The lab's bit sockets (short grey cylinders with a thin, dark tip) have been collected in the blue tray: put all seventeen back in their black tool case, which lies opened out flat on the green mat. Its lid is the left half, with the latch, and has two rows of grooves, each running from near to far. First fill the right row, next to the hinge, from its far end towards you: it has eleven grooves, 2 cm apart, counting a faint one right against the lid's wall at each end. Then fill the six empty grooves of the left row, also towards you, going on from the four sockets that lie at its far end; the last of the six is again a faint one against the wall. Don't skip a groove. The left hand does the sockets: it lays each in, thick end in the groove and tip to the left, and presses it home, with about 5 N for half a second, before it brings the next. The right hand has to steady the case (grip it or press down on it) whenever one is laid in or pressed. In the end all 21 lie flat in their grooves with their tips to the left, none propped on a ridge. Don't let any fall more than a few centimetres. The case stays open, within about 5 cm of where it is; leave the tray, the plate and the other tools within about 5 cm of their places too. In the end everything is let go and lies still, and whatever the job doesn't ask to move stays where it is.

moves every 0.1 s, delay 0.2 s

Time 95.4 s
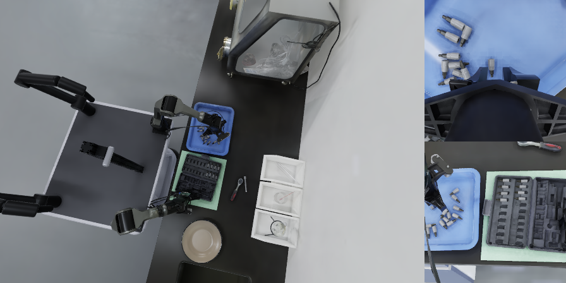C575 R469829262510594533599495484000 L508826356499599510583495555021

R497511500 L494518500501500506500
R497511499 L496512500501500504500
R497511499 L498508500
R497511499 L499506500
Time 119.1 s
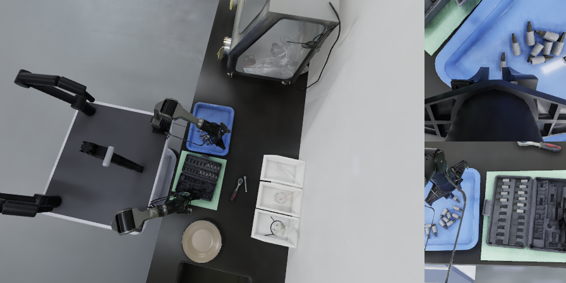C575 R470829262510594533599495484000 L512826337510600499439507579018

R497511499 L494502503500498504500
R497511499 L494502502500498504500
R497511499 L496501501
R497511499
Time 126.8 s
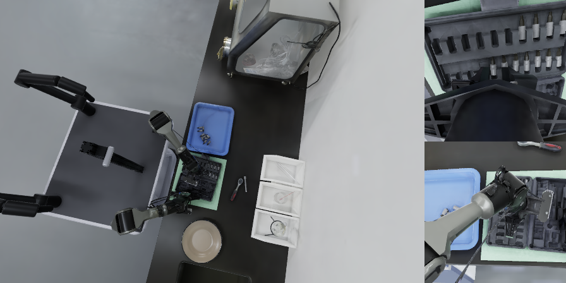C575 R470829262510594533599495484000 L484825292514599493588484454017

R497511499 L512501494498518485500
R497511499 L509502495498511490500
R497511499 L507502495498506494500
R497511499 L506501496498504496500
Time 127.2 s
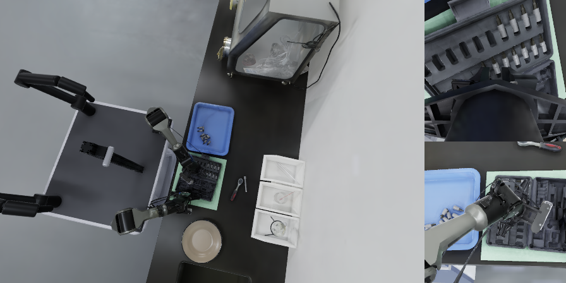C575 R470829262510594533599495484000 L486825291525596487574472439017

R497511499 L506500496499503496500
R497511499 L506500496499502497500
R497511499 L506501496499502497500
R497511499 L504506497500501498500
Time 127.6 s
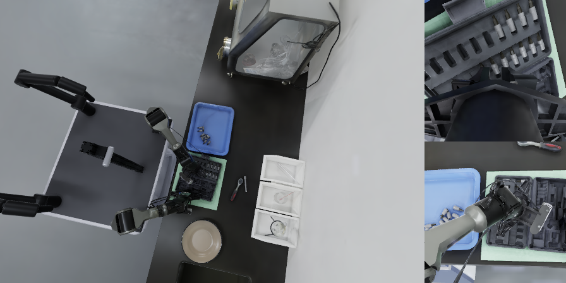C575 R470829262510594533599495484000 L486825291527595486571470436017

R497511499 L502512499501501500500
R497511499 L500516502503500502500
R497511499 L499518503504500503500
R497511499 L499514503503500502500
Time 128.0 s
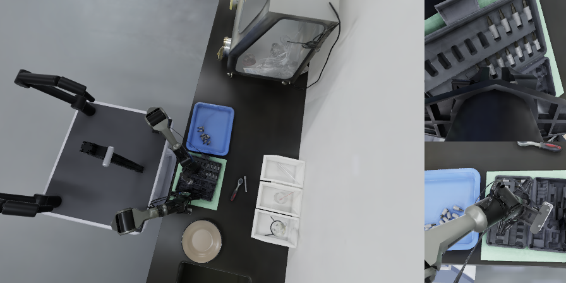C575 R470829262510594533599495484000 L487826290528595485570469436017

R497511499 L499510502
R497511499 L499510502
R497511499 L499510502
R497511499 L499510502
R497511499 L499510502
R497511499 L499510502
R497511499 L499509502
R497511499 L499498502502500501484
R497511499 L499488502502499501484
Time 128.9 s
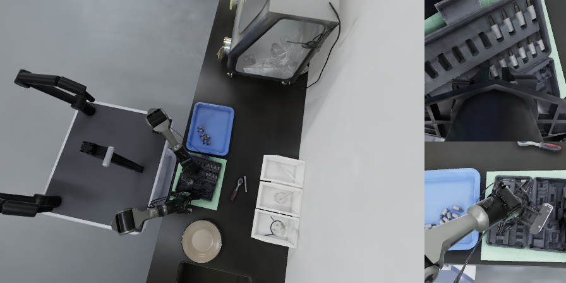C575 R470829262510594533599495484000 L487827290528595486570470435017

R497511499 L502478508500498500495
R497511499 L505467513497496499500
R497511499 L513471533497489501500
R497511499 L520481551499483505500
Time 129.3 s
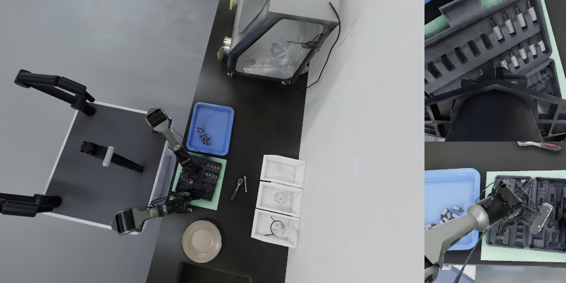C575 R470829262510594533599495484000 L487825291528595487570471435000

R497511499 L524492566501478509500
R497511499 L525496573501475510500
R497511499 L525496574499473510500
R497511499 L524496574498472510500
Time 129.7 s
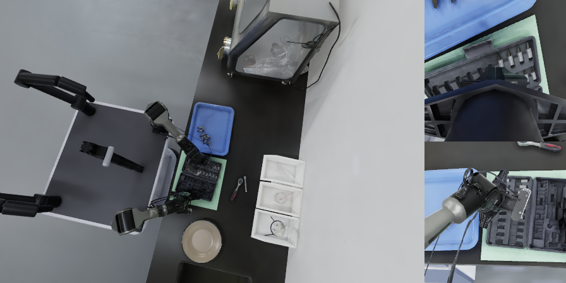C575 R470829262510594533599495484000 L496820310525597493584474452000

R497511499 L522507570498473513500
R497511499 L520516566498474515500
R497511499 L514519547499481514500
R497511499 L507517531499487512500
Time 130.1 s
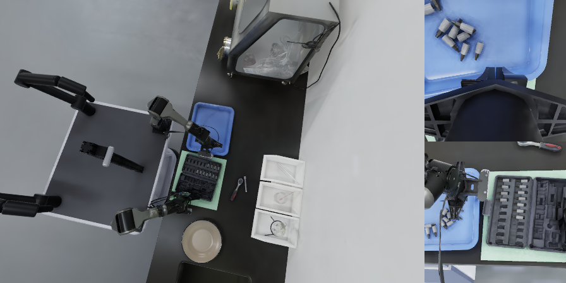C575 R470829262510594533599495484000 L506821334516599498597484481000

R497511499 L500509514499494508500
R497511499 L497503504498497505500
R497511499 L495500500498498504500
R497511499 L495499499498498504500
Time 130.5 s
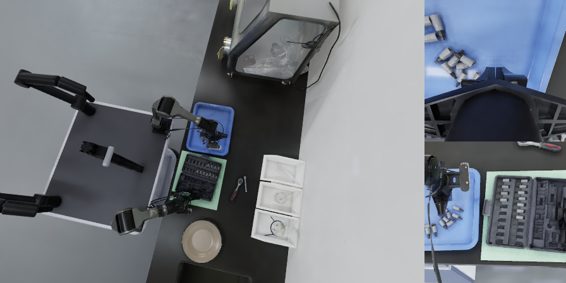C575 R470829262510594533599495484000 L509826342510599499599490491000

R497511499 L495499499499498504500
R497511499 L495498500499499503500
R497511499 L495499500499499503500
R497511499 L497499500
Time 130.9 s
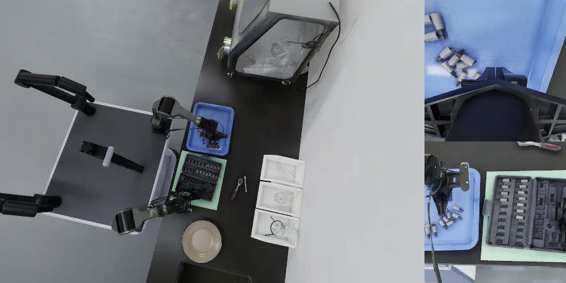C575 R470829262510594534599495484000 L509826342509600499599491492000

R497511499 L498499500
R496511499
R497511499
R497511499
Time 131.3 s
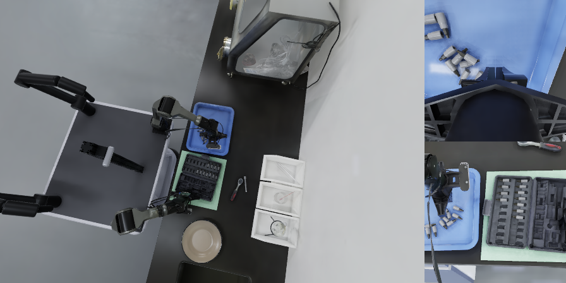C575 R470829262510594534599495484000 L508826342507600498600493493000

R497511499 L498507501501500502500
R496511499 L496515501501500504500
R497511499 L495519502502500506500
R497511499 L495519502502500506500
R497511499 L496514501501500504500
R497511499 L498508501
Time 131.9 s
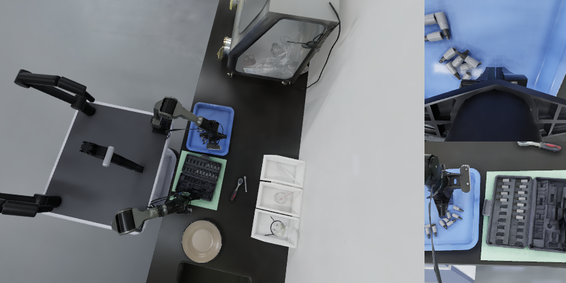C575 R470829262510594534599495484000 L507830342502600499600498493000

R497511499 L497503501
R497511499 L496501500
R497511499 L490501501
R497511499 L485502501
